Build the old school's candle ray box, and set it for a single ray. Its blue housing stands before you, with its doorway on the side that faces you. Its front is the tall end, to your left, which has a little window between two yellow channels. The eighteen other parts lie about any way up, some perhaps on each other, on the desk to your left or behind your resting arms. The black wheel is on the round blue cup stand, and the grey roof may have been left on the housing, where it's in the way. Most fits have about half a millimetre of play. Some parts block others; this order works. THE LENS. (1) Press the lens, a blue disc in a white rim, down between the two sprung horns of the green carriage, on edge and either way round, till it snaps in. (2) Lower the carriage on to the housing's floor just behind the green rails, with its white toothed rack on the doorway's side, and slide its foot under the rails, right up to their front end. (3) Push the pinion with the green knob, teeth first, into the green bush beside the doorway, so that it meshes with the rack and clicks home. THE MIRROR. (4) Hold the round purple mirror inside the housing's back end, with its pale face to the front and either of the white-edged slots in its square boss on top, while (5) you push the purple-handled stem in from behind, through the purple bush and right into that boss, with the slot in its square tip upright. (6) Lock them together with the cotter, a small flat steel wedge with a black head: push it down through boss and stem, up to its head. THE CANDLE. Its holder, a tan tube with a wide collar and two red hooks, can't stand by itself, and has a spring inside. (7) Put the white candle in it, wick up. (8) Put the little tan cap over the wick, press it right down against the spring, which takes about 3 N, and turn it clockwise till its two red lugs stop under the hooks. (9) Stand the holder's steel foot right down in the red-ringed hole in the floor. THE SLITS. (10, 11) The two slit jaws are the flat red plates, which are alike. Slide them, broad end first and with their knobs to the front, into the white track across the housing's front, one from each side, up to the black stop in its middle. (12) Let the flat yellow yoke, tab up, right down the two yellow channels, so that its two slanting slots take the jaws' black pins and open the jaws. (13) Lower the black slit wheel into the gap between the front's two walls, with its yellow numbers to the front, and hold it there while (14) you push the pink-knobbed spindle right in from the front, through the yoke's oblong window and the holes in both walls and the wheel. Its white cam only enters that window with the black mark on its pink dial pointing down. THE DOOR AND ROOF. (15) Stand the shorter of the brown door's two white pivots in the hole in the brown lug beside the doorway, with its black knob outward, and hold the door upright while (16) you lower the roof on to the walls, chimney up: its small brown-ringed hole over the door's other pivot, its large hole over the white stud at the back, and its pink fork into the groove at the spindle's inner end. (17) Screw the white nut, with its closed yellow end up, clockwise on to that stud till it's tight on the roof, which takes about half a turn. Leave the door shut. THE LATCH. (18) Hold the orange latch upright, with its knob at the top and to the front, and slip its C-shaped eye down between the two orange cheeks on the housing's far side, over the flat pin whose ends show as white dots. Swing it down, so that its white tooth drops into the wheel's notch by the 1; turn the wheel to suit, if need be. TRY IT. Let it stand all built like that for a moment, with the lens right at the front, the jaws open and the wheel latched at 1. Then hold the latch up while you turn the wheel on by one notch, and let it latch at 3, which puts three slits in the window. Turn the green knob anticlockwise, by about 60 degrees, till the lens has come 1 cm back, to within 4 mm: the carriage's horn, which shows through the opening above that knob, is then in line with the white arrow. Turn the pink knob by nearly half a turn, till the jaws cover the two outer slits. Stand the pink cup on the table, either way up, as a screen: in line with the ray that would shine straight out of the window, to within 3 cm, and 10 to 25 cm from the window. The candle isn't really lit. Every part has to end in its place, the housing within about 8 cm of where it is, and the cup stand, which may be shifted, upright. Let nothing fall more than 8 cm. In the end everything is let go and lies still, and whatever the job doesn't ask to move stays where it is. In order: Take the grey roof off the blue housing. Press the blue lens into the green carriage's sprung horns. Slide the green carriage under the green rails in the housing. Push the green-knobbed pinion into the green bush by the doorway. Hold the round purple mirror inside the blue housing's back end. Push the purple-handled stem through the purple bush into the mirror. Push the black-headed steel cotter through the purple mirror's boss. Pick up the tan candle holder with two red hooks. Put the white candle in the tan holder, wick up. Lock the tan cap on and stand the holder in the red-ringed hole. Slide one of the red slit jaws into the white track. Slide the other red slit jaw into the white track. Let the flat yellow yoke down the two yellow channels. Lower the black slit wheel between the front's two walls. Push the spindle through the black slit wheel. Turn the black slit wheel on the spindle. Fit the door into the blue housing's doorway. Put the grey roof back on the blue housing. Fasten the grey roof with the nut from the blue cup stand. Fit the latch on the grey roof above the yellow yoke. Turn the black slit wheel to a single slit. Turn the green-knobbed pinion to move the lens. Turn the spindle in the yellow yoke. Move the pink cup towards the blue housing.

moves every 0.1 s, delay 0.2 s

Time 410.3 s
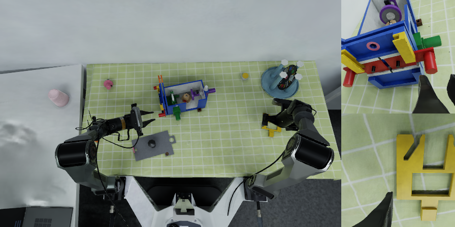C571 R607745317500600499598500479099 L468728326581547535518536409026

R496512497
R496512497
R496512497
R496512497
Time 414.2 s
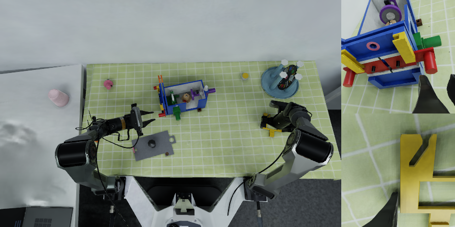C571 R606751316500600499598499478088 L468728326581547535518536409026

R498501497499499500489
R498501498
R498501498
R498501497
R498501497
R498501498
R498501498
R498501497
R498501497
R498501498
R498501498
R498501498
R498501498
R498501498
R498491497 L498489513503495499500
R498482496 L495477526507489499500
R491471499499502502490 L492462538510484497500
R487460505500505503490 L489452546512480496500
R479461512502509505490 L489452542511481495500
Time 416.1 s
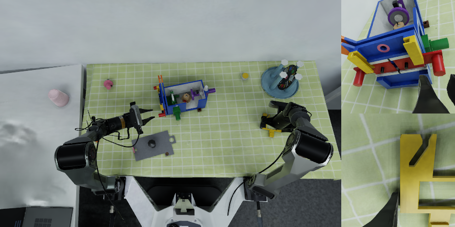C571 R605750315500600497598500479087 L467724330579545542524540411026

R472464517503512507490 L489456535509483495500
R467469518503514509490 L490459530508484495500
R477476514503510506490 L493472521505489497500
R475477513503510507490 L492470519505489496500
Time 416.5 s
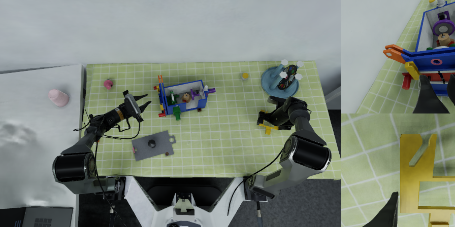C571 R597741318494600497596505472087 L464710342571535561543548423026

R470477514502511508490 L491466519505488495500
R464475516502513510490 L489459522507486494500
R473479513502510507490 L492469517505490496500
R472478512501510507490 L491468515504490495500
